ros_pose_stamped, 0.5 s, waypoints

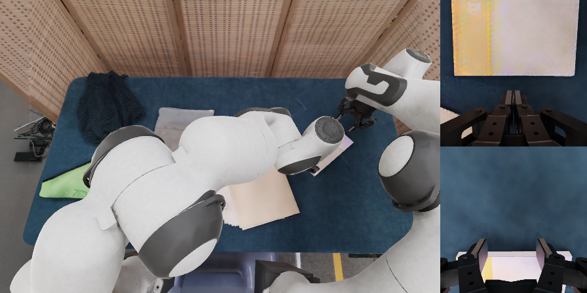R 609 -461 36, -12 11 -99, -72 -70 1, 52. L 428 -272 42, 8 -9 -99, -72 -70 1, 2. Camera 154 -17 858, 36 4 -93, 9 -100 -1
right_pose: {position: {x: 0.6088, y: -0.4607, z: 0.0364}, orientation: {x: -0.918, y: 0.389, z: 0.078, w: 0.030}}
right_gripper: {position: 0.0517}
left_pose: {position: {x: 0.4284, y: -0.2716, z: 0.0423}, orientation: {x: 0.920, y: -0.388, z: 0.052, w: 0.026}}
left_gripper: {position: 0.0016}

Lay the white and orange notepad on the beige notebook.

right_pose: {position: {x: 0.6084, y: -0.4607, z: 0.0191}, orientation: {x: -0.919, y: 0.388, z: 0.070, w: 0.028}}
right_gripper: {position: 0.0519}
left_pose: {position: {x: 0.4298, y: -0.2760, z: 0.0250}, orientation: {x: 0.919, y: -0.387, z: 0.063, w: 0.030}}
left_gripper: {position: 0.0000}
